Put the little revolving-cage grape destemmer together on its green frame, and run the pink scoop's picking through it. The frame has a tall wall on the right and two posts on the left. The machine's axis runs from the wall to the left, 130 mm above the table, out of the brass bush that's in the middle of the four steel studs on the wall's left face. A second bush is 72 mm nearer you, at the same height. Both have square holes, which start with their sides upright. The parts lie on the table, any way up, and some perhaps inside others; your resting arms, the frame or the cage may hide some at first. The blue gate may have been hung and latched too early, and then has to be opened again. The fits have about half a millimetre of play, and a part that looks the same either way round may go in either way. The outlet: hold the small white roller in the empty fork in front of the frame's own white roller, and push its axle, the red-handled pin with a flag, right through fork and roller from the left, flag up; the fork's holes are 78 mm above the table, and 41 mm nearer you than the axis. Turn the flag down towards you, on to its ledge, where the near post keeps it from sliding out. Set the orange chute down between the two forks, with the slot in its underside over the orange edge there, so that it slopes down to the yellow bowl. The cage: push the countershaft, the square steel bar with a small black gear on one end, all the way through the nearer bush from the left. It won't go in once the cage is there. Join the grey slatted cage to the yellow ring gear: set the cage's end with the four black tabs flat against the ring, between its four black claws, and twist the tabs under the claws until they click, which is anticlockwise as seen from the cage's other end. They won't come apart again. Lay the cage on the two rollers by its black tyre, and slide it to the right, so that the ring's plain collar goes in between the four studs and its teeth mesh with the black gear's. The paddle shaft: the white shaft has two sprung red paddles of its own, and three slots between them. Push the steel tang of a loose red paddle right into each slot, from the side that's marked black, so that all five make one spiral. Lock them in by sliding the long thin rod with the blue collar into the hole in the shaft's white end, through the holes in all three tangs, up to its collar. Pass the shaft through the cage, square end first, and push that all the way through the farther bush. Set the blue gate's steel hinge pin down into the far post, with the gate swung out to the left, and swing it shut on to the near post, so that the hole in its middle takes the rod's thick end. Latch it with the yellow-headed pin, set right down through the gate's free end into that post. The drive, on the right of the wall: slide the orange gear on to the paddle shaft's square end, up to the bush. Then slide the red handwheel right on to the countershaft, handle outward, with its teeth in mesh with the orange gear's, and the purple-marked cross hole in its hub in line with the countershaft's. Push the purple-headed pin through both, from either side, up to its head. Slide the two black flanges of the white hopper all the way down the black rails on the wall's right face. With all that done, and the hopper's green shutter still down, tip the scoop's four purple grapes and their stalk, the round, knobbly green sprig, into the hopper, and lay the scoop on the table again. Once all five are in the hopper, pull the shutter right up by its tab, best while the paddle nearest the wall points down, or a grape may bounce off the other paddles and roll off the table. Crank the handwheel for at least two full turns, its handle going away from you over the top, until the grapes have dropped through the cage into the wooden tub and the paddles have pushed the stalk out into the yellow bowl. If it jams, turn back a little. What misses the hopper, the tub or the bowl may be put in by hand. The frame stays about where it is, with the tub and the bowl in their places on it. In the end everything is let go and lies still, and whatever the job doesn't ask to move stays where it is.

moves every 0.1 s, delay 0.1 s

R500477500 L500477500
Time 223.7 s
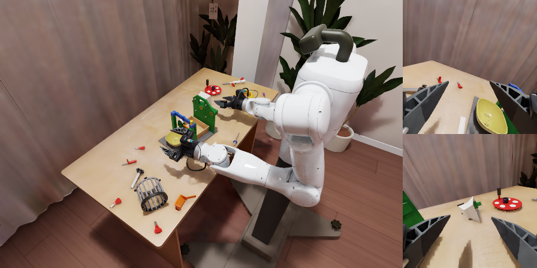C545 R522697522420518557559528575087e635669437 L459682427415511551545466583088e585667358

R500454500 L500455500
R500441501 L501447500499502500500
R500443500 L503455500498503497500
R501451500499499500500 L504468498496505495500
R502457501498499500500 L506478498494507494500
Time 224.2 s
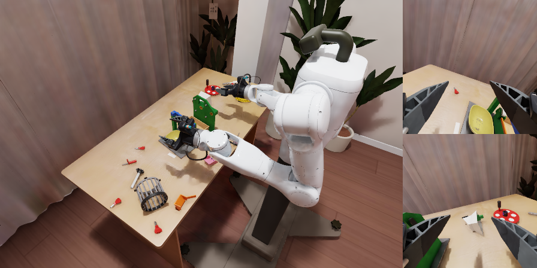C545 R522675521419520556559528576087e635669437 L460665427418518554546466582088e583668358

R503468503499499500500 L504486497494505495500
R505471503495497498500 L504485498494506494500
R508473503491495495500 L508487499492509491500
R510470507490494495500 L507483497491510491500
R512476508488493494500 L507483497491510491500
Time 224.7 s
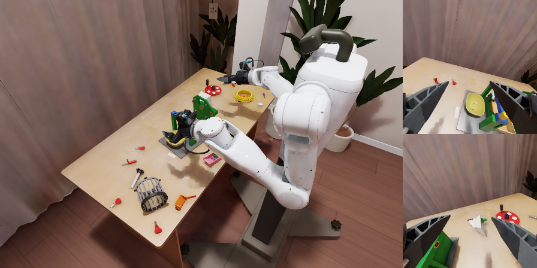C545 R524660521417534544555535576087e632670446 L466659427433541562553468578088e569668352

R513476509488493494500 L506484496489510491500
R514479508488491491500e538479597 L511489498487512489500e416456428
R516481506486489489500e539466601 L514488497485514487500e415445438
R518480507484488487500e534455600 L514488495483515485500e418439451
R520479508484488485500e531445596 L513488493482515485500e423431460
